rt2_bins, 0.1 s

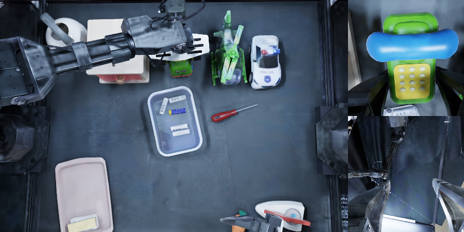R -207 -92 184, 24 97 -6, -97 25 2, 64. L 231 0 40, 13 -2 -99, 9 -100 3, 60. Camera -11 -10 749, 11 4 -99, 1 -100 -4

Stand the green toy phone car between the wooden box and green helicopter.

0 128 128 128 128 128 128 0 128 127 128 128 128 128 179
